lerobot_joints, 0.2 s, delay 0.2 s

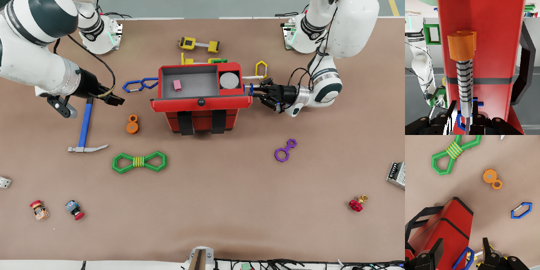R joints -14 4 32 -104 19 100 51, 491 -268 356, -22 29 -93, -61 -79 -9, 58. L joints -27 35 21 -143 -104 65 -7, 375 216 185, 6 -97 25, 100 6 0, 25. Camera 863 31 1039, -33 -2 -94, -1 100 -2
{"right_j1.pos": -13.7, "right_j2.pos": 3.6, "right_j3.pos": 32.3, "right_j4.pos": -104.3, "right_j5.pos": 19.5, "right_j6.pos": 100.3, "right_j7.pos": 51.2, "right_grip.pos": 64, "left_j1.pos": -27.2, "left_j2.pos": 34.8, "left_j3.pos": 20.8, "left_j4.pos": -142.6, "left_j5.pos": -104.4, "left_j6.pos": 64.9, "left_j7.pos": -6.9, "left_grip.pos": 28}

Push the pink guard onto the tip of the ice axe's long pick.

{"right_j1.pos": -13.7, "right_j2.pos": 3.6, "right_j3.pos": 32.3, "right_j4.pos": -104.3, "right_j5.pos": 19.5, "right_j6.pos": 100.3, "right_j7.pos": 51.2, "right_grip.pos": 65, "left_j1.pos": -27.0, "left_j2.pos": 35.8, "left_j3.pos": 20.7, "left_j4.pos": -141.6, "left_j5.pos": -104.2, "left_j6.pos": 63.9, "left_j7.pos": -6.4, "left_grip.pos": 51}
